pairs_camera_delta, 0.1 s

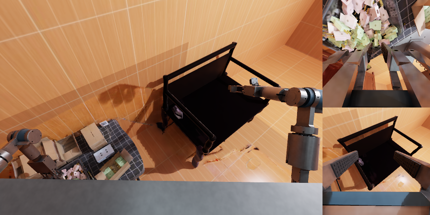R 407 -106 813, 0 -21 98, 100 1 0, 93. L -538 412 830, 17 82 55, 99 -12 -12, 24. Base. Camera 1048, 0 -61 -79

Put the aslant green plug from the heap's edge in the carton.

R: position x=+0 y=+0 z=+0 rotation rx=-0.1 ry=-0.1 rz=+0.0 | L: position x=-1 y=+3 z=+0 rotation rx=+1.2 ry=-0.5 rz=+0.4 grip=+1 | base forward=+0 left=+0 turn_left=+0.0
